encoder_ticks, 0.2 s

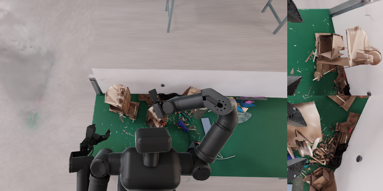R joints 37 -155 -45 -132 -166 9 -58, 405 -93 326, 47 -13 -87, 30 -91 30, 67. L joints 54 10 45 -161 23 48 -35, 278 321 253, 79 -25 -57, -32 -95 -3, 105. Camera -106 33 1394, 49 0 -87, 1 -100 0
2470,279,1532,549,161,2148,1393,67,2663,2165,2565,215,2311,2600,1653,105

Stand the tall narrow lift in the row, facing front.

2432,320,1490,527,120,2188,1352,67,2640,2274,2566,209,2365,2622,1695,93
